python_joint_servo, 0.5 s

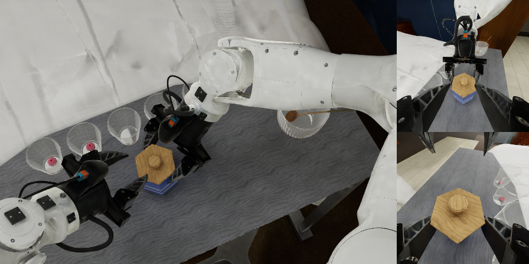R joints -9 -39 -17 -94 42 0 53, 350 -63 50, -21 67 -71, 96 30 0, 72. L joints 1 -24 22 -133 -73 18 -1, 333 -6 144, 28 -77 -58, -94 -34 0, 51. Camera 51 -10 967, 34 -15 -93, -41 -91 0
right.servo_j([-0.154, -0.677, -0.301, -1.645, 0.733, 0.008, 0.934])
right.gripper.move(0.072)
left.servo_j([0.009, -0.412, 0.376, -2.313, -1.281, 0.309, -0.011])
left.gripper.move(0.051)

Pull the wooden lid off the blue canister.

right.servo_j([-0.156, -0.747, -0.296, -1.526, 0.712, -0.110, 1.050])
right.gripper.move(0.061)
left.servo_j([0.010, -0.413, 0.376, -2.313, -1.281, 0.309, -0.010])
left.gripper.move(0.049)
